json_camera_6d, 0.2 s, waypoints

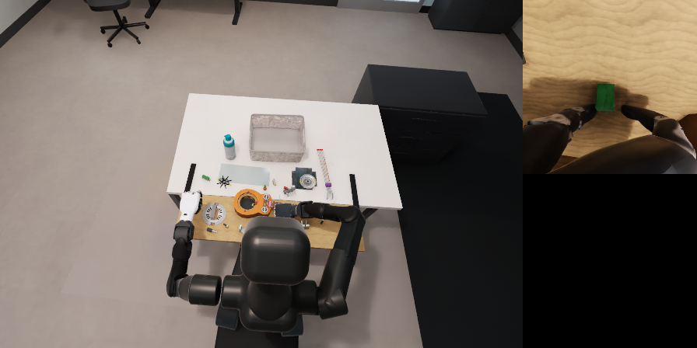R 107 238 1348, 3 47 88, -100 3 2, 21, tips -17 95 167, -16 141 177, -33 104 137, -39 104 115, -53 104 115. L -288 117 1219, 45 -1 89, 9 -99 -6, 7, tips 42 114 145, 40 153 143, 50 116 106, 63 116 91, 86 113 82. Camera 1286, 2 -52 -86
{"right": {"position": [0.107, 0.238, 1.348], "rotation": [0.017, 0.884, -0.467, -0.999, 0.028, 0.017], "gripper": 0.021, "thumb": [-0.017, 0.095, 0.167], "index": [-0.016, 0.141, 0.177], "middle": [-0.033, 0.104, 0.137], "ring": [-0.039, 0.104, 0.115], "little": [-0.053, 0.104, 0.115]}, "left": {"position": [-0.288, 0.117, 1.219], "rotation": [-0.889, -0.112, 0.444, 0.094, -0.994, -0.063], "gripper": 0.007, "thumb": [0.042, 0.114, 0.145], "index": [0.040, 0.153, 0.143], "middle": [0.050, 0.116, 0.106], "ring": [0.063, 0.116, 0.091], "little": [0.086, 0.113, 0.082]}}

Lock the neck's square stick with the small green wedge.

{"right": {"position": [0.108, 0.241, 1.353], "rotation": [0.025, 0.885, -0.465, -0.999, 0.041, 0.024], "gripper": 0.020, "thumb": [-0.017, 0.095, 0.167], "index": [-0.016, 0.141, 0.177], "middle": [-0.033, 0.104, 0.137], "ring": [-0.039, 0.104, 0.115], "little": [-0.053, 0.104, 0.115]}, "left": {"position": [-0.288, 0.117, 1.219], "rotation": [-0.889, -0.112, 0.444, 0.094, -0.994, -0.064], "gripper": 0.005, "thumb": [0.042, 0.114, 0.145], "index": [0.040, 0.153, 0.143], "middle": [0.050, 0.116, 0.106], "ring": [0.063, 0.116, 0.091], "little": [0.086, 0.113, 0.082]}}
